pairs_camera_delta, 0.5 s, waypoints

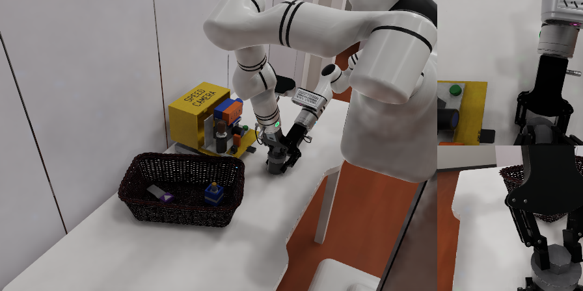R 172 55 1141, -56 81 -15, -73 -40 56, 45. L 167 10 1102, 26 46 85, 85 31 -43, 27. Camera 731, 0 -81 -58

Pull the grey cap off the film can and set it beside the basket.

R: position x=+0 y=+0 z=+1 rotation rx=+0.2 ry=+0.1 rz=+0.1 grip=-45 | L: position x=-11 y=-2 z=-45 rotation rx=+0.4 ry=-0.1 rz=+0.0 grip=-27
